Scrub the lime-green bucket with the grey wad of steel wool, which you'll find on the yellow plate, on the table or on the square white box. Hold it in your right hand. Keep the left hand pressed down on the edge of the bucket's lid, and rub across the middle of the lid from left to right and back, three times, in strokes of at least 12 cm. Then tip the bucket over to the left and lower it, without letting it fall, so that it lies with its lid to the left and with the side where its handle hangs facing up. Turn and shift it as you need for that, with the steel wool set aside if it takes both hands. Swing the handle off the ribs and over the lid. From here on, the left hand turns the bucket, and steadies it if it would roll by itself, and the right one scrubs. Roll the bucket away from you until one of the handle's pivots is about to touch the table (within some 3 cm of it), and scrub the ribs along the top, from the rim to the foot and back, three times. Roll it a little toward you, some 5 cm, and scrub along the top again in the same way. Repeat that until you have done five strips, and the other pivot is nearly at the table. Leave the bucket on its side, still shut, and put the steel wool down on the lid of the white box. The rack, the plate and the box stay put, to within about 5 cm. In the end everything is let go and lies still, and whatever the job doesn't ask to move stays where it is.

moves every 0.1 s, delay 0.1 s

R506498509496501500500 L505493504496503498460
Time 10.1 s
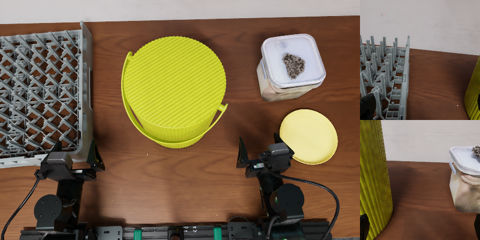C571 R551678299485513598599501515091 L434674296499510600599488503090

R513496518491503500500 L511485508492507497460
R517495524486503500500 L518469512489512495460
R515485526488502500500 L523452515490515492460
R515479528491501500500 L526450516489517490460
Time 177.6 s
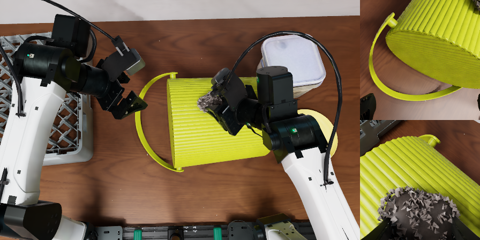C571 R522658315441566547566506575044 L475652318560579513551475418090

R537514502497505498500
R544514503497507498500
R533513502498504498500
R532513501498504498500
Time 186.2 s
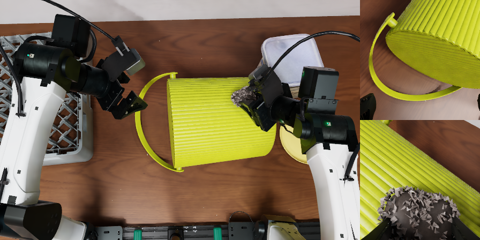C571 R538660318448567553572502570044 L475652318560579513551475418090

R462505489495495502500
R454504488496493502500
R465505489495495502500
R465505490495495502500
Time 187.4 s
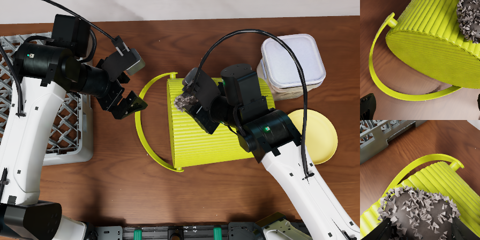C571 R502657315439566544558500582044 L475652318560579513551475418090

R516490494494502501500 L529505501
R527480495496503502500 L539508502
R535480498499504502500 L540511500497498500500
R539481500502504503500 L538513501495496501500
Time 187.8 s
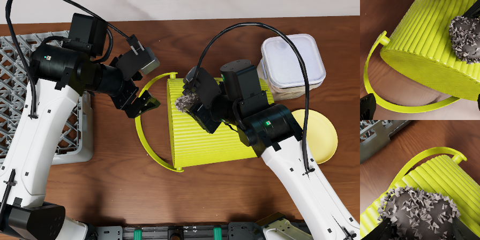C571 R509657314442571540562506578044 L486651320561577515548478415090

R541479500504504503500 L537514502494496502500
R526478498506501504500 L525512502495496502500
R524477494507500504500 L525509505498496501500
R528478491507500505500 L529507505500496501500
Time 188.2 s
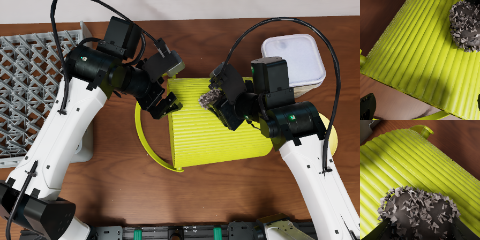C571 R522658316447573543569508572044 L496656320561579512549474417090

R536479489507501505500 L537510503500497501500
R523480490507498504500 L527509503499497501500
R511480490508496504500 L512514504499496501500
R505480490508495504500 L503517505500496500500
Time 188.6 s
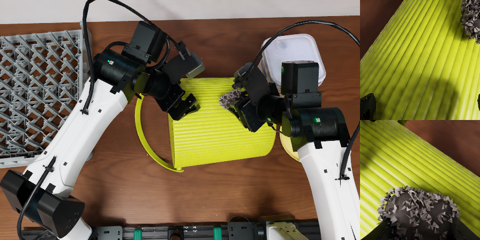C571 R533658315450574546573508567044 L507658320561578512549475417090

R503480489507496504500 L499524502499497501500
R498480488507496504500 L496527497498498502500
R495481488507495504500 L495518489501498503500
R495481488507496504500 L494513479503498504500
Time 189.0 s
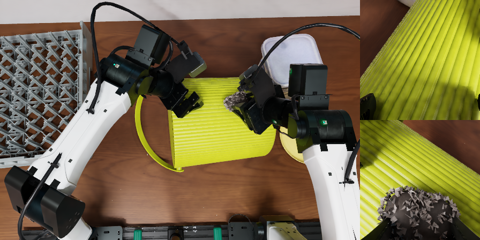C571 R535657314450573546573508567044 L508662323563576516549477416090

R495482489507496504500 L494511467508498505500
R496482488507496504500 L494511459513498506500
R496482488506496504500 L494514455515497507500
R496482488506496504500 L494516456516496507500
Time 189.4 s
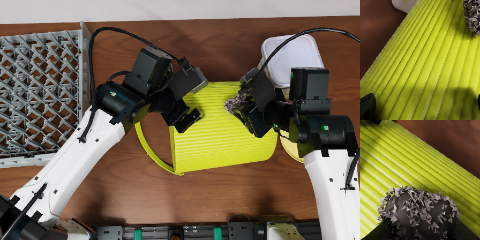C571 R536657312450573546573508568044 L509660312563572529548493413090

R495482491507496504500 L492517471509495506500
R495483491507497504500 L490517480506494506500
R495483490507497504500 L491518486506494506500
R495483490507497504500 L490513488504495505500
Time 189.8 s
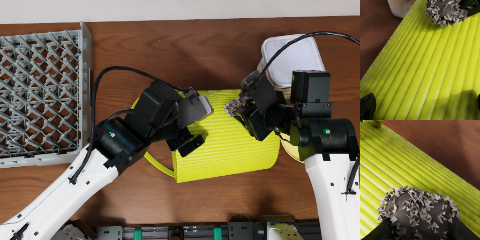C571 R536657310449573546573508568044 L511660304562568539549505413090

R495483490507497504500 L489509492501496505500
R495483491506497504500 L490503495499496504500
R495483492506497504500 L491498495498497504500
R495483492506497504500 L493494495498497503500
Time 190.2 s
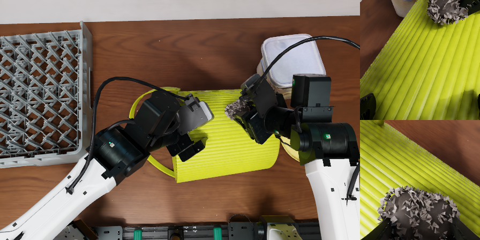C571 R536657309449573546573508568044 L509660303559570541550508414090

R496483492506497504500 L495492496
R495484492506497504500 L497490497
R495484493506497504500 L498488498
R495484493506496504500 L499486499
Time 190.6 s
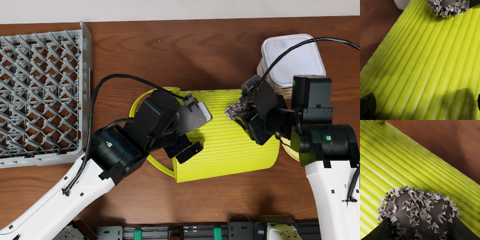C571 R536658308450573546573508568044 L508659301557573539550507414090

R495483493506496504500 L500484501502498499500
R495483494506496504500 L501485501503498498500
R495485495506497503500 L501489502503498499500
R497490497504498502500 L500492501
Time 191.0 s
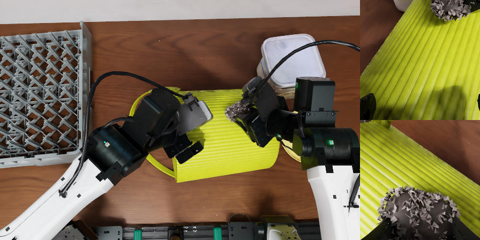C571 R535655307447570548572507569044 L508657301557572539550507414090

R498494499 L499492502
R500498501 L499493502
L499493501
L499493501
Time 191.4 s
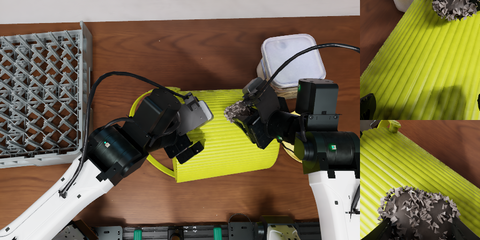C571 R535654306445569548571507570044 L508657301557572540551508414090

L499494500
L499495500
L499497499
L500497499
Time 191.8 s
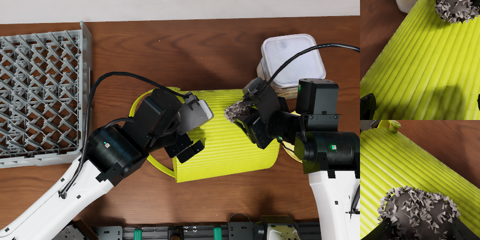C571 R535654306445569548571507570044 L508656301556572541552508415090

L500497499
hold
hold
hold
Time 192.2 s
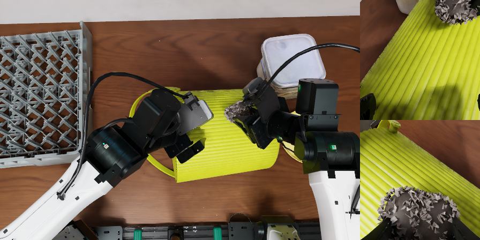C571 R535653306445569548571507570044 L508655301557571541552509415090

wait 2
R487498500500498500500 L485498497501500498500
R473497499501495500500 L471496495502499497500
R465497497500494500500 L460498492502499498500
R462500496499495500500 L457506491501500499500
R461501497498497500500 L458513490500502500500
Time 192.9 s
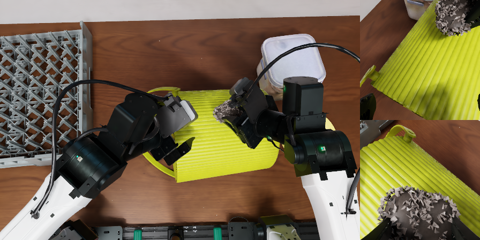C571 R525652306441567546564504577044 L497649299558565548556510418090

R462504497497497500500 L460515489499503500500
R462509497496498500500 L462513488499504500500
R461512498497498499500 L463512487500504500500
R460515497497497499500 L463512488500504499500
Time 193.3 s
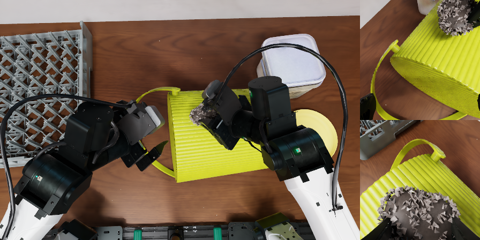C571 R510652304437566542557503582044 L482648297558563552560511420090

R476516497496500498500 L478514490499505500500
R488522497495502498500 L493515493498507500500
R495527498496503498500 L503517495497507501500
R511526498495504498500 L502519496496505502500
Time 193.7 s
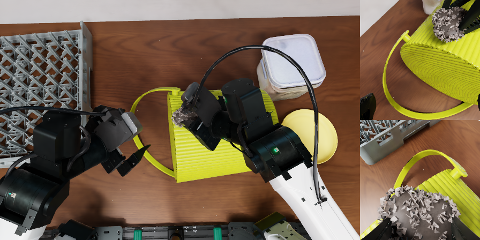C571 R503655304436565541556502583044 L477646295559560553559513420090

R529521498495506498500 L501519497495504502500
R540515499496508499500 L501518498495503502500
R544515497496507499500 L501514499496502501500
R542515495496505499500 L501510500497501501500
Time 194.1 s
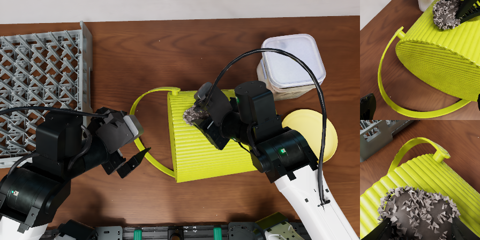C571 R515658307441566546564504577044 L477650294560562550556512418090

R540515494496504499500 L500506501
R526513493496501500500 L500503501
R526513493497501500500
R530513493496502500500
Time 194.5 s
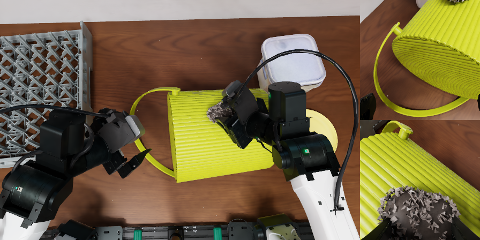C571 R527659308444567549569505572044 L477651294560563549556511418090

R538514494496503500500
R525512494497501500500
R525512495497500500500
R529513495497501501500
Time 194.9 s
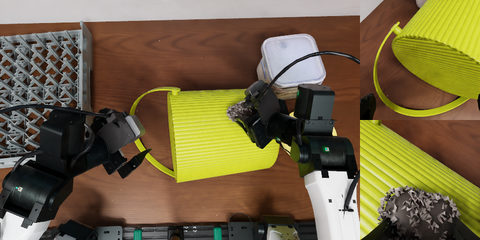C571 R539660309448567553574505567044 L477651294560563549556511418090

R536513497496503501500
R525512497496501500500
R526511498497501500500
R532511498497503500500
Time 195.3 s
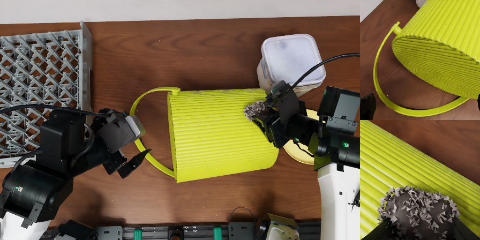C571 R550661309450567555577506563044 L477651294560563549556511418090

R540512500496505499500
R528511499496503499500
R498508497497497499500
R473506494498493499500
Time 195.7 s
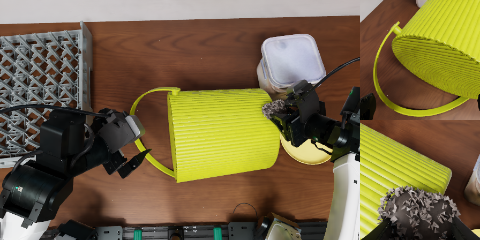C571 R560662311453567557581507559044 L477651294560563549556511418090

R459505492497492500500
R466506492496495501500
R467507492495497501500
R464506492495497501500
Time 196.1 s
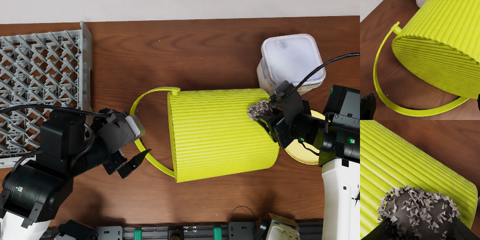C571 R549661310449567554574504567044 L477651294560563549556511418090

R456506491495496501500
R468507491495499502500
R470507492495499501500
R466507492495498501500
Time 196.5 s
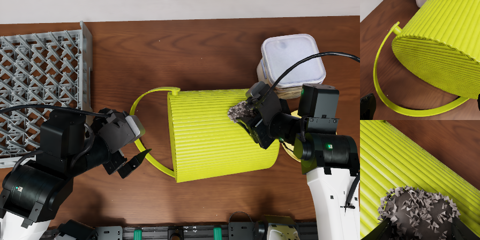C571 R536660308445567550569503572044 L477651294560563549556511418090

R459506491495496501500
R470508492495499501500
R471508492495500500500
R467508493495499499500
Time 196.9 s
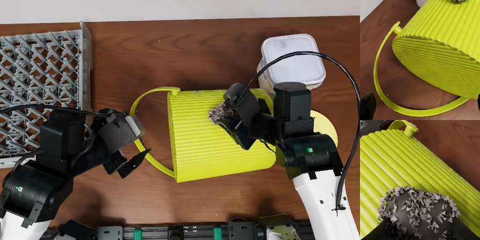C571 R524658307441566547564503577044 L477651294560563549556511418090

R460507492495497499500
R472508495495499499500
R471508496494499499500
R467508496495498499500
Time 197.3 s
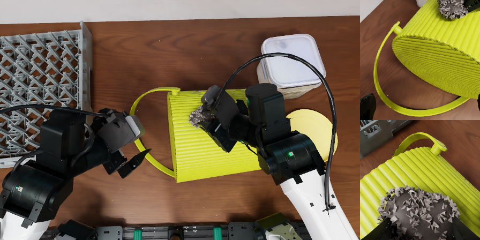C571 R512657305438565544559502581044 L477651294560563549556511418090

R459507495495496499500
R470508496495498498500
R500511498495503498500
R525514500495507498500
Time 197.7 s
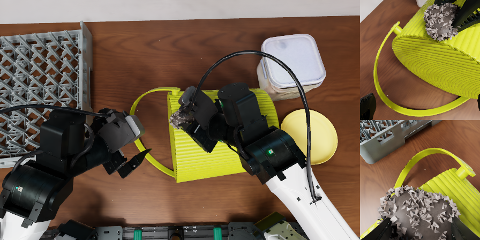C571 R502656304436565540555502584044 L477651294560563549556511418090

R539515500495508498500
R533514496495506498500
R531514494496504499500
R533514494496503499500
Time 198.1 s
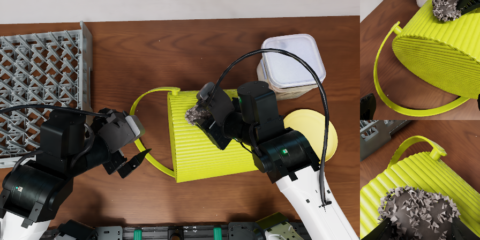C571 R514657307440566546563504577044 L477651294560563549556511418090

R540514494495504499500
R528513494496502499500
R527513494497501500500
R531513493497502500500
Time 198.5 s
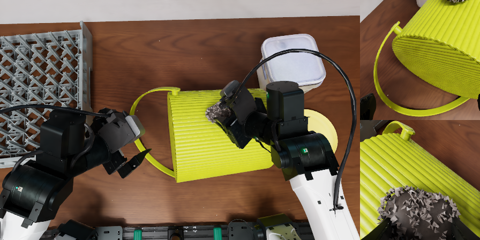C571 R526659308444567549569504572044 L477651294560563549556511418090

R538514494496504500500
R526512493497501500500
R526512494497500501500
R529513494497501501500
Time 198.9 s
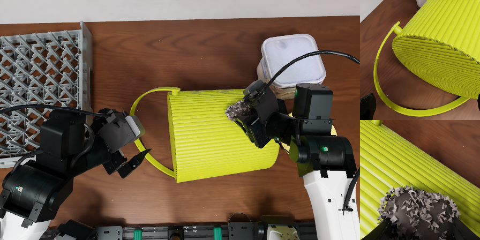C571 R539660309448568552574505567044 L477651294560563549556511418090

R536513496497503501500
R525512497497501501500
R526512498496501501500
R531512498496502500500
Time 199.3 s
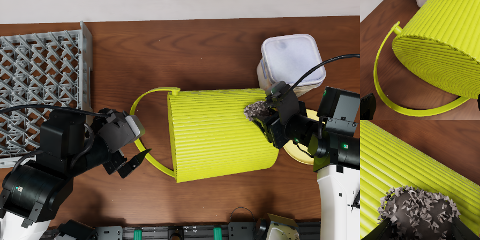C571 R550661309450566555578506563044 L477651294560563549556511418090

R540512499496504499500
R529511499497503499500
R499508497497498499500
R473506494497494499500
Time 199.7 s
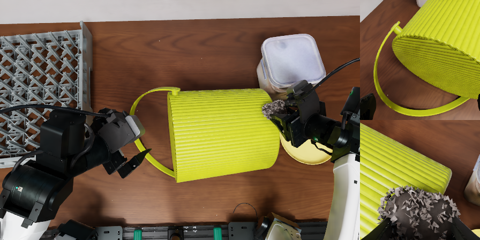C571 R560662310453567557581506559044 L477651294560563549556511418090

R459505492497492500500
R466507492496495501500
R467507492495497501500
R463506492495497501500
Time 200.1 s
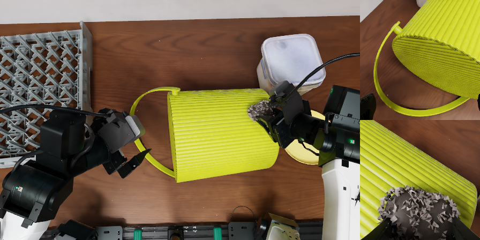C571 R549661310449567554575503567044 L477651294560563549556511418090

R457506491495496501500
R469507492495499502500
R470507492495499502500
R466507492495498501500
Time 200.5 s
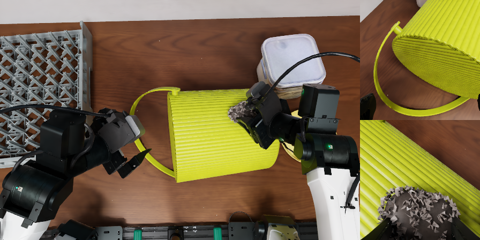C571 R536660308445566551570503572044 L477651294560563549556511418090

R458506491495496501500
R470508492495499500500
R471508493495499500500
R468508493495499499500
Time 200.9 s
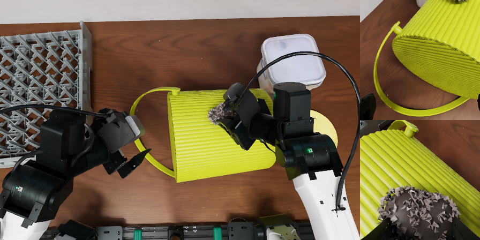C571 R524658307441566547564502577044 L477651294560563549556511418090

R462507492495497499500
R471508495495499499500
R476507497494500499500
R478507497495500499500
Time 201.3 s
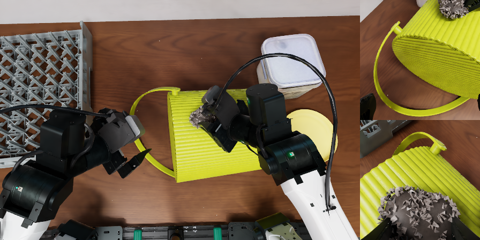C571 R513657305438565544559502580044 L477651294560563549556511418090

R478506497495499499500
R481506497495499499500
R484506498496500499500
R487506498496500499500
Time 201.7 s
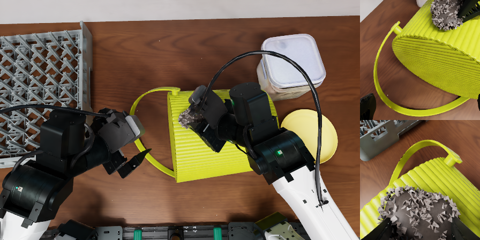C571 R507657304437566542557503582044 L477651294560563549556511418090

R489505497496500498500
R489505498496500499500
R489504497497500499500
R489504497497500499500
